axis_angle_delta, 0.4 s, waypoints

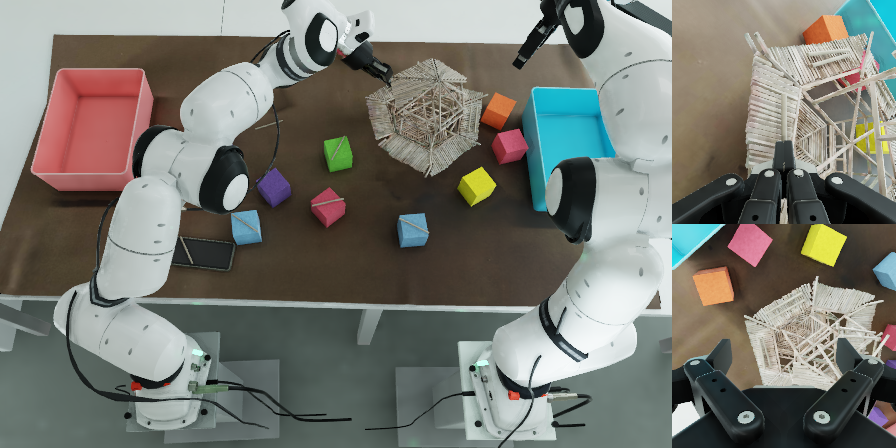R 595 -383 338, -10 22 -97, -79 58 21, 88. L 671 -117 152, -6 -70 -71, -68 -50 54, 3. Camera -175 9 1197, 39 0 -92, 3 -100 1

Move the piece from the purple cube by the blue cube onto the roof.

right rotation: 0.04 0.95 -0.32 0.1
left position: -0.3 -0.1 -0.3; rotation: 0.97 0.15 0.18 2.1; gripper: 0.0
